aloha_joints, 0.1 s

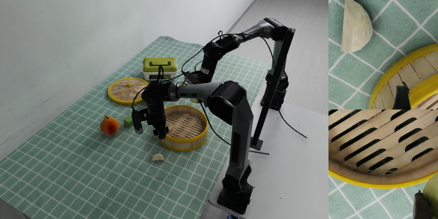R joints 46 103 -80 2 61 -11, 266 -11 118, 10 16 -98, 83 -56 -1, 24. L joints -6 98 -70 -15 64 -41, 326 220 99, 1 -22 -97, 67 -72 18, 54. Camera -41 859 840, 36 -67 -65, -88 -48 1
[-0.098, 1.705, -1.223, -0.256, 1.114, -0.719, 0.54, 0.801, 1.803, -1.403, 0.041, 1.056, -0.190, 0.24]

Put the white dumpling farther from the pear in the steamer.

[0.039, 1.664, -1.179, -0.194, 1.127, -0.426, 0.60, 0.919, 1.917, -1.532, 0.012, 1.064, -0.047, 0.18]
